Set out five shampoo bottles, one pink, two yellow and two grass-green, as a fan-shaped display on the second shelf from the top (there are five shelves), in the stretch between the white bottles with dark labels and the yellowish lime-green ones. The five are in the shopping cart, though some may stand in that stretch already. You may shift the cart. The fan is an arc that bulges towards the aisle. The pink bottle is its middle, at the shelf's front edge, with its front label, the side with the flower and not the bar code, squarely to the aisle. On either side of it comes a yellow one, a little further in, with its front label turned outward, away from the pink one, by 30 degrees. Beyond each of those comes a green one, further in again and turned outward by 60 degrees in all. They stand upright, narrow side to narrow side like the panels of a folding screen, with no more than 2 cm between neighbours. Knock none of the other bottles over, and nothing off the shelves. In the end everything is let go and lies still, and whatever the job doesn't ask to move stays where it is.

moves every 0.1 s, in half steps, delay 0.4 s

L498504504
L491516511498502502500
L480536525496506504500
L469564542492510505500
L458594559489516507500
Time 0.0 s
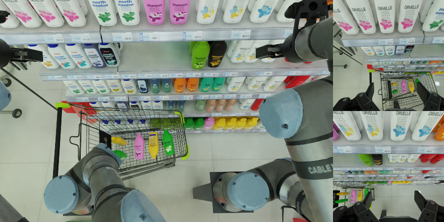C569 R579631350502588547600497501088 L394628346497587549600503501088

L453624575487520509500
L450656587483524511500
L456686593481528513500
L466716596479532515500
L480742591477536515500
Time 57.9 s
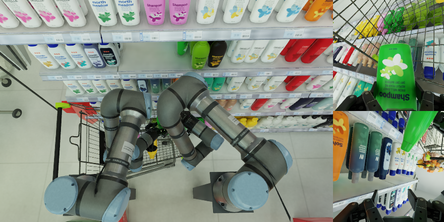C569 R500760362424506565436514424065 L492812356553551568415529544075

R505506490495498508500 L496468528520506501490
R505504492498498506500 L496470528520506501490
R502504494498498506500 L498472526518506501490
R502504494 L498474526516506501490
R502504496 L499478520514504499490
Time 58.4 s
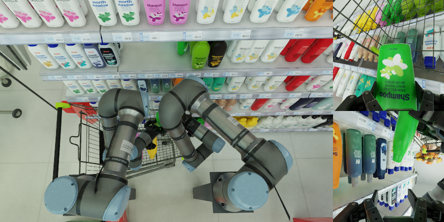C569 R501762359423502563437503423065 L491807359554543572416525548075

L499480518512504501490
L497480516512504501490
L497482516512504501490
L497482516512504501490
L497484514510504501490
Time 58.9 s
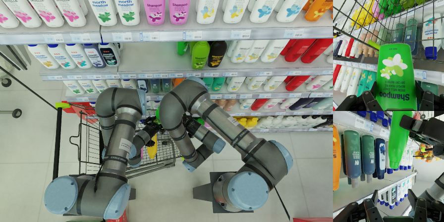C569 R502763358422500563437501422065 L491803363556537574417520553075

L497484514510504501490
L497486512508502501490
L499488510508502501490
L499488510508502501490
L499490508508502501490
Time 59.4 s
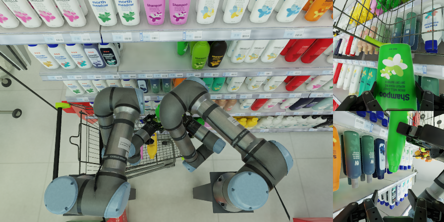C569 R502763358422500563437500422065 L490801365557533575418517555075

L499490508506502500490
L500490506506502500490
L498492506
L498492506
L498492506504502500490
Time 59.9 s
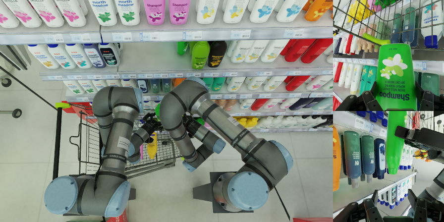C569 R502763358422500563437500422065 L490799367558530575419514557075

L500492506
L500492506506502500490
L500492506506502500490
L500492506506502500490
L500492506
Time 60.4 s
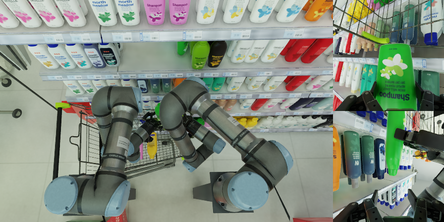C569 R502763358422500563437500422065 L490798368559529576419513558075

L500494506
L500496504
L500496504
hold
hold
